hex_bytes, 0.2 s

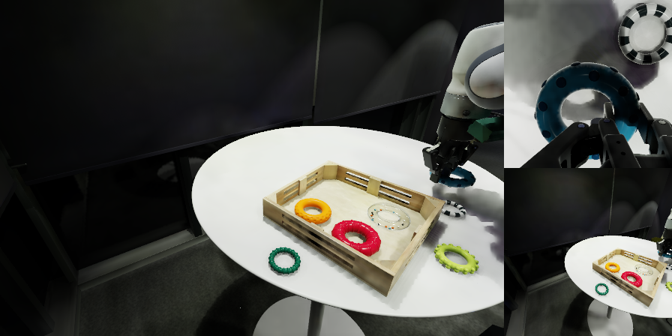R 478 345 552, 1 100 1, -98 1 -19, 27. Camera 396, -2 48 88, 100 4 0

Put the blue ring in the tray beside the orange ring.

7F498E7598037FF691FFE
